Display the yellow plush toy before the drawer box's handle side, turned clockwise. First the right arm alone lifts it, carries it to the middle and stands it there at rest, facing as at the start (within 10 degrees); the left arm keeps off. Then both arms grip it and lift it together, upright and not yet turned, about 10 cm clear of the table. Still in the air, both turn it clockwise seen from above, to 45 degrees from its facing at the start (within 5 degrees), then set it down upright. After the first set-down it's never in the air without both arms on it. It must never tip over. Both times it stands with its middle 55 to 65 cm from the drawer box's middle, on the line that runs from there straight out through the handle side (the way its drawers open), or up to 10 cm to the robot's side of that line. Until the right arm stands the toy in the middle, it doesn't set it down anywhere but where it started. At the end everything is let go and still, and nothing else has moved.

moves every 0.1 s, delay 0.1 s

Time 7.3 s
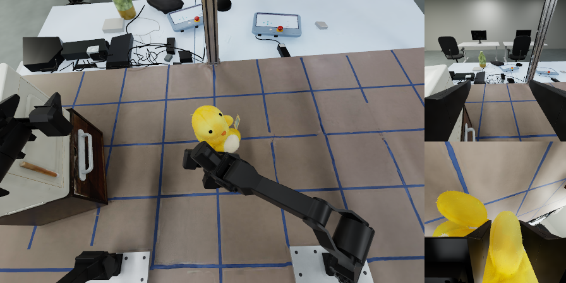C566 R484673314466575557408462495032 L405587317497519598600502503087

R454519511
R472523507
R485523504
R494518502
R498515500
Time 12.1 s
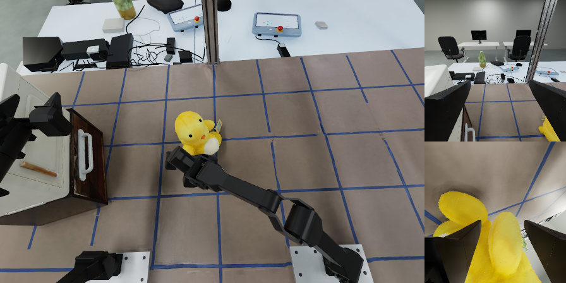C566 R468688318466574558408461496062 L405588317497519598600502502087

R516484479497501499500 L524532513492504497500
R523483471493501499500 L531538513490505497500
R539488476485507504500 L537544511489506497495
R551491486479513509500 L540545508488506498495
R549494504477519514495 L542547502488506499495
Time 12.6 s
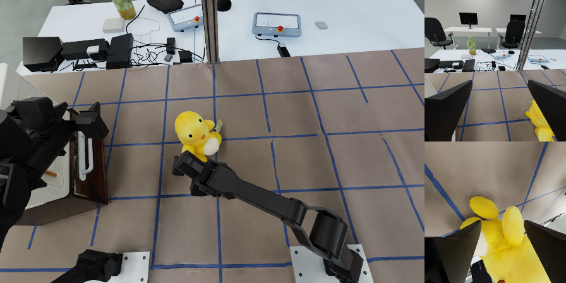C566 R483679307467582547411457513062 L422608323507537593600497493079

R540494517480521517495 L541546499488506500500
R531494527483522520500 L541546494489505501493
R527493531484522521500 L540545491489505501500
R522492535485522522500 L540547487489505502494
R520493539486521523500 L538546485490505503500
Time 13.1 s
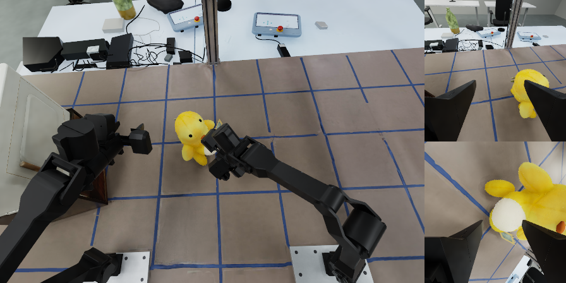C566 R498676319458582538438443555056 L440629319514553584599497485071

R514494541487520525500 L537547481490505505495
R511494543487518526500 L534546480491505505500
R504497539488514525500 L532547479492505506500
R498498535489510523500 L531549478493505507500
R493502525491506518500 L525545482494504507500
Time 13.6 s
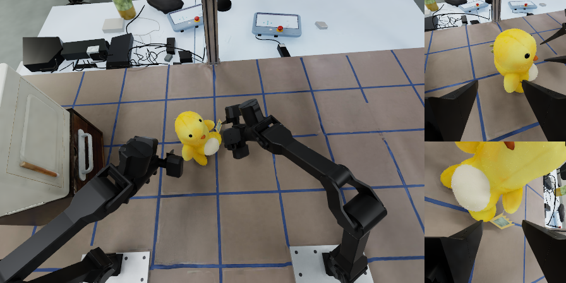C566 R504673340438568539487442580056 L458652309516567572597503476065

R491503518494503514500 L520542485496504507500
R494502509497501507500 L513534492497502506500
R497500503 L510527496498501505500
L505512500
L501503500
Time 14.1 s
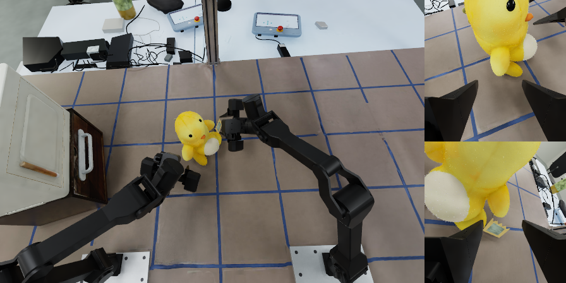C566 R502674346429560538501447585056 L466670303512573567595512470065

hold
hold
R493506504502500504500 L504507511
R487511509504500507500 L508514522
R483516511503500505500 L509520528
R481515510501499502500 L508522529
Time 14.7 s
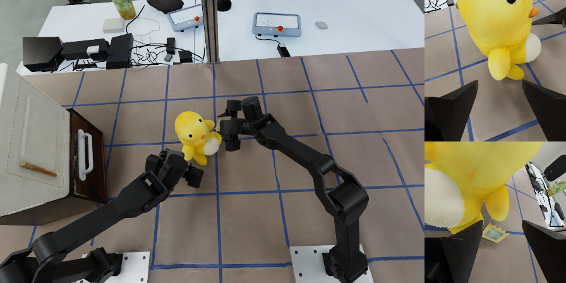C566 R498677348426555540503445583056 L467674308512573567595512471065

R482512509 L506521525
R484510509500498500500 L505519522
R487508507 L504515517
R491506505 L503511513
R496503502500499500460 L502506507501500500460
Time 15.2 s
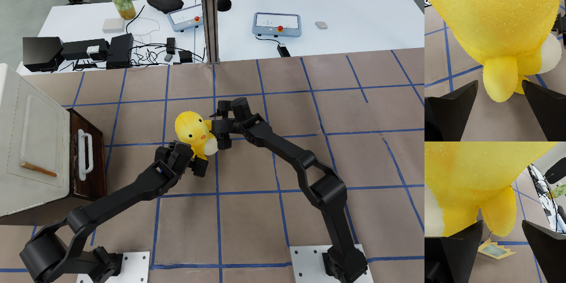C566 R491683352425554538502444583056 L470684319512573567595511471065

R499501501500500500460 L501501503501500499460
R500500500500500500460 L500499500500500500460
R500499501500500500469 L500500499500500500461
R500500501500500500470 L501499500500500500463
R500499501500500500470 L500500500500500500463
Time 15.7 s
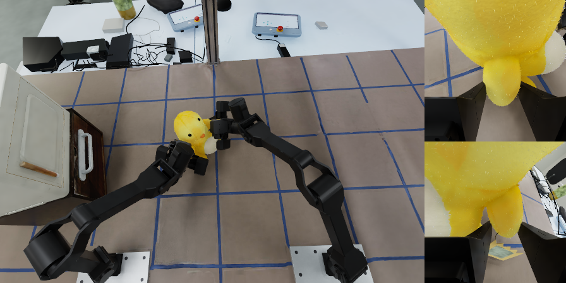C566 R489684352425555537501445583030 L470685320512573568595511472038

L500499500500500500463
hold
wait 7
R500493500 L500493500
R501487500 L500486500
R500471500 L500472500
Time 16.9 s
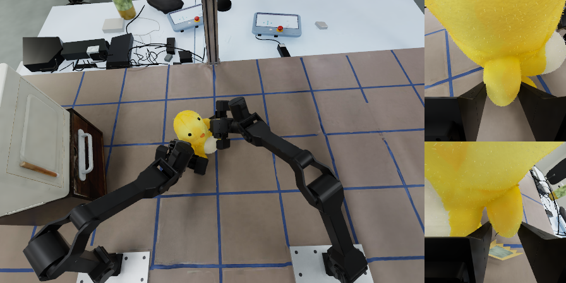C566 R489683352425555537501445583030 L470683320511573568595511472037

R500462500 L500463500
R500456500 L501455500
R500454500 L501453500
R500462500 L501463500
R500472500 L501473499
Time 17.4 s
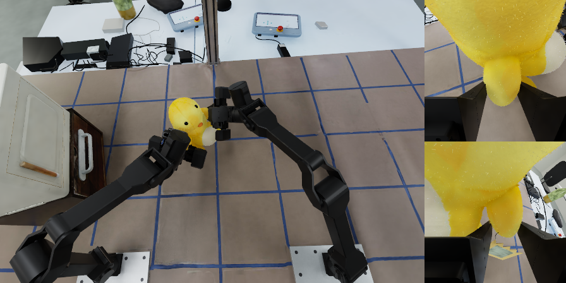C566 R489663353425555537501445583030 L470664321511572568595512472037

R500486500 L501487499
R500495500 L501496499
L502500500
hold
hold
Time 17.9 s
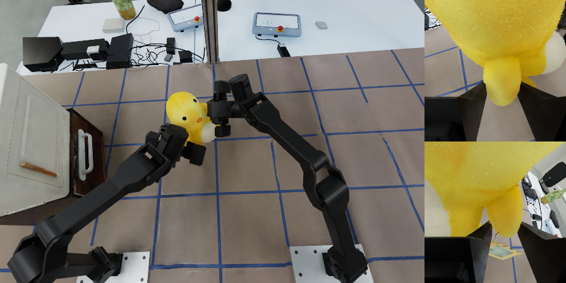C566 R489658353425555537501445583030 L470659321511572568595512473037

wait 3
R505501499500505500490 L500500502500505500490
R509500498500509501490 L499500504500509500490
R514501495500515501490 L498500508500515500490
R518501494500519501490 L499499510500519500490
R519500493499521501490 L500499512500521500490
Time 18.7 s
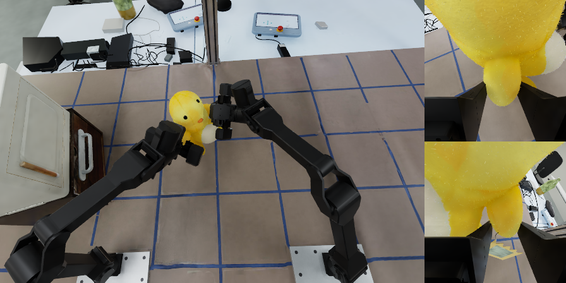C566 R495659352433555551517445582030 L470659324523573564588512455037

R518500492499520502490 L500499512500521499490
R519500491499521502490 L501499513500520499490
R518501490499521501490 L502499514500520500490
R517500489500521501490 L504498514500521500490
R516500489499521501490 L504499514500521500490
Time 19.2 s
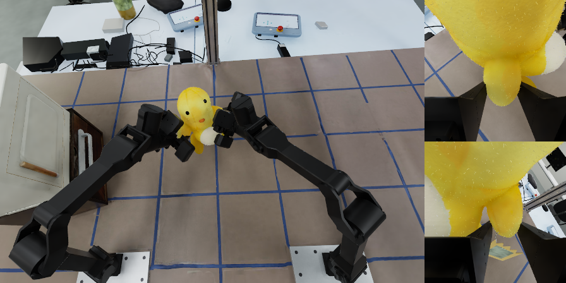C566 R503658348453554570542445572029 L470659330544573552569510428037

R513501491499516501490 L503499512500516499490
R509500493500512501490 L503498509500512499490
R504500496500506501490 L501500504500506500490
L499499502
hold
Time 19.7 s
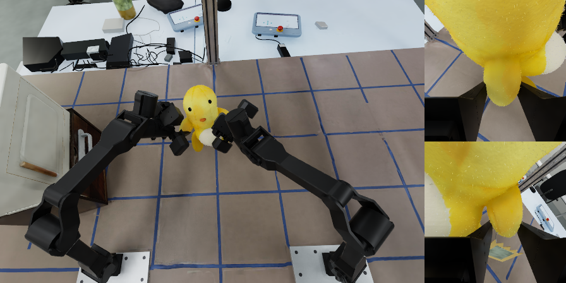C566 R508658344469554578557444561029 L472659334555573541551509415037

hold
hold
R500508499 L499507501
R500516499501500500490 L499516501501500500490
R500531500502501500490 L499532501502500501490
R500542500503501500490 L499543501503500501490
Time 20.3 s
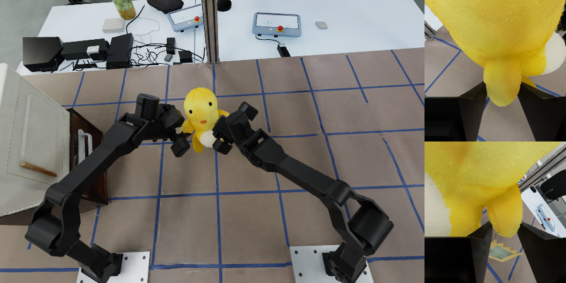C566 R508662344469553579557444560029 L472663334555573541551509415036

R500545499 L499545501
R500542500 L499543501
R500531500 L499531501
R501523500 L498523500
R500513499 L498514501
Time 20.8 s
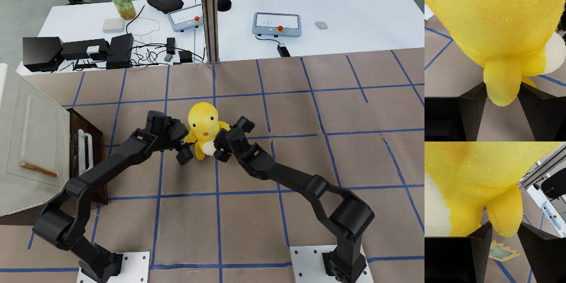C566 R509681344469551580558443558029 L472682334555572542551511415036

R501509500 L498510500
R501505500 L499505501
R501503500 L498503501
R501502500500500500526 L498502501501500500530
R501501500500500500526 L498502501500500501530
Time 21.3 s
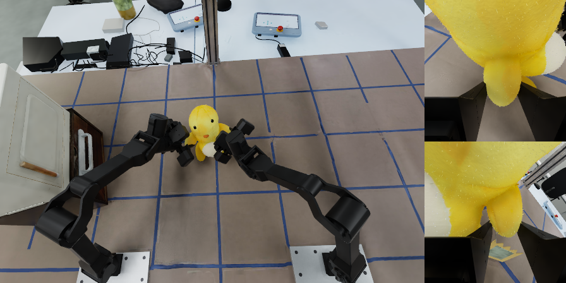C566 R509684343469551581558443558029 L472685334555572542551511415037

R501501500500500500524 L498502500500500501529
R500502499 L498502500500499500508
R500503499 L498501501
hold
hold
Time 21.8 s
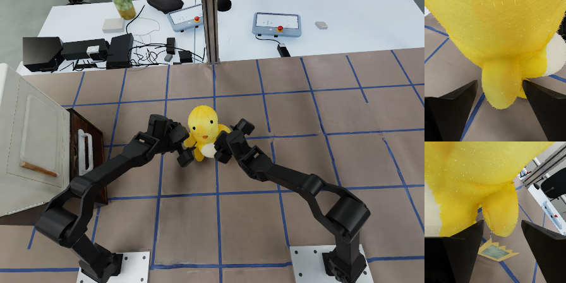C566 R509684344469550581558443558054 L472686333555572543550512414066

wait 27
R502495493 L496493496
R505489487 L491486493
R509483475 L482477486
R514480466 L476471482
R516478461 L473467479
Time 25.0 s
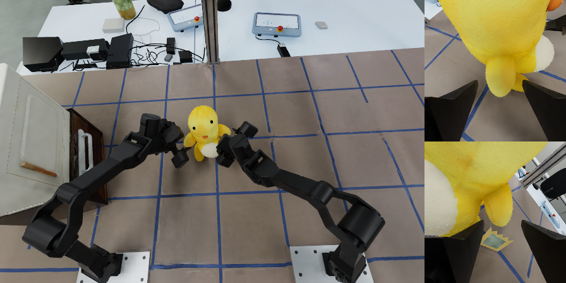C566 R512678335469550581558443558054 L465677329555571543551512415066

R516477459 L473466478
R513481467 L477472482
R510486474 L482479485
R506493488 L491490492
R502497496 L498497497
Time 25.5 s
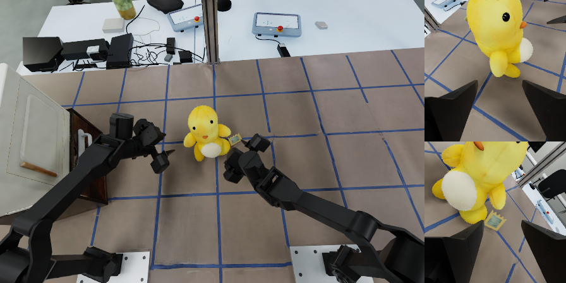C566 R517669321469550581558442558054 L456665322555571543551512415066

hold
hold
hold
hold
hold
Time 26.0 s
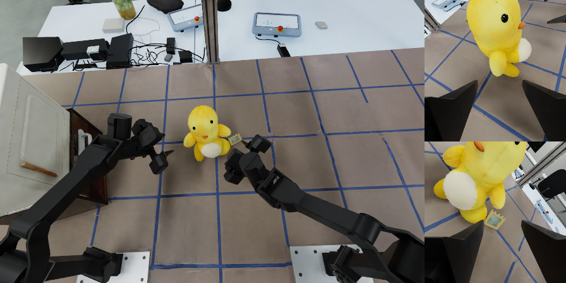C566 R518669320469550581558442558054 L455664321556571543551512415066

hold
hold
hold
hold
hold
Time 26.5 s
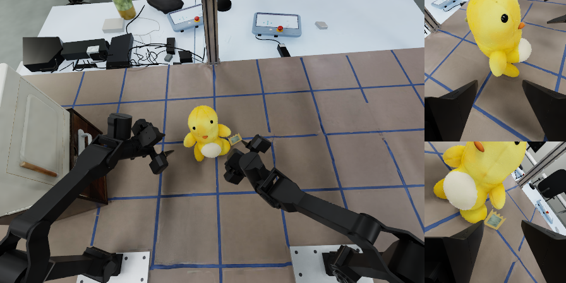C566 R518669320469550581558442558054 L456664321556571543551512415066

hold
hold
hold
hold
hold
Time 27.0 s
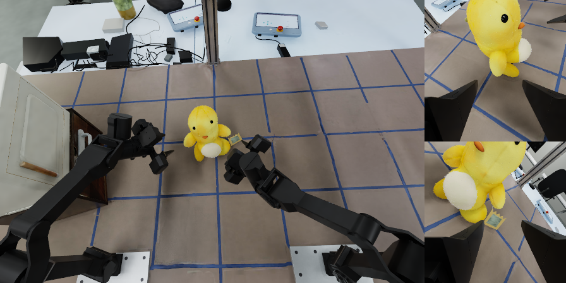C566 R518669320469550581558442558054 L456664321556571543551512415066

done
